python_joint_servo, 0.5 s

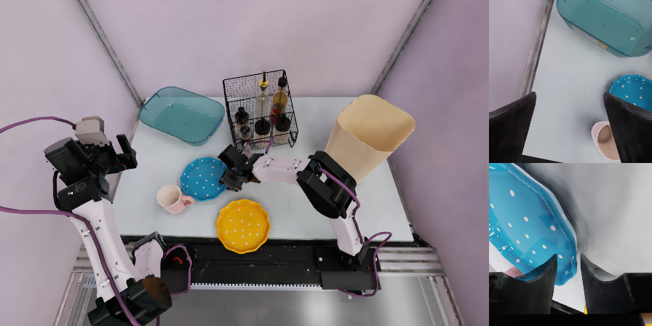R joints 53 121 81 -20 2 77, 270 112 25, 32 39 -86, -32 -81 -48, 28. L joints 33 49 56 -37 21 11, 255 408 274, 89 14 -43, 16 -99 0, 85. Camera -124 8 849, 51 3 -86, 1 -100 -3
right.servo_j([0.931, 2.115, 1.412, -0.355, 0.032, 1.335])
right.gripper.move(0.028)
left.servo_j([0.584, 0.855, 0.980, -0.637, 0.371, 0.197])
left.gripper.move(0.085)

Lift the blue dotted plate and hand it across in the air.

right.servo_j([0.929, 2.102, 1.410, -0.366, 0.037, 1.329])
right.gripper.move(0.000)
left.servo_j([0.589, 0.847, 0.977, -0.647, 0.401, 0.232])
left.gripper.move(0.086)
